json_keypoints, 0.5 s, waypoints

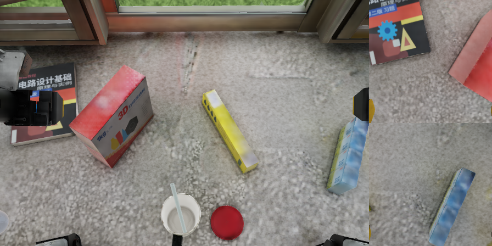R 276 -356 304, 47 0 -88, 0 -100 0, 94. L 272 352 301, 46 1 -89, -2 -100 -1, 94. Camera -9 42 800, 44 0 -90, 0 -100 0
{"right": {"points": [219.9, -355.9, 409.5, 276.6, -298.6, 303.9, 276.2, -412.6, 303.4]}, "left": {"points": [217.1, 351.1, 407.7, 270.9, 294.7, 300.1, 272.7, 408.6, 301.7]}}

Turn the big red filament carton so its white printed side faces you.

{"right": {"points": [228.1, -315.1, 372.6, 285.6, -253.2, 270.1, 293.7, -366.9, 269.4]}, "left": {"points": [226.7, 334.6, 404.1, 276.8, 272.8, 297.7, 288.8, 386.2, 298.5]}}
